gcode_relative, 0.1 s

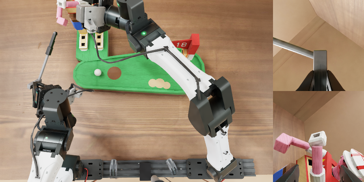R 471 188 315, 42 89 -15, 64 -18 75, 48. L 259 344 205, 69 66 -31, -62 32 -71, 15. Camera 32 22 907, 28 1 -96, -1 -100 -1

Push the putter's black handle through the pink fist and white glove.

T1 G91 G1 X0.0 Y0.0 Z0.0 A0.2 B-0.1 C0.0 S46.6
T2 G91 G1 X2.3 Y-1.4 Z3.3 A0.1 B-0.6 C0.0 S0.0
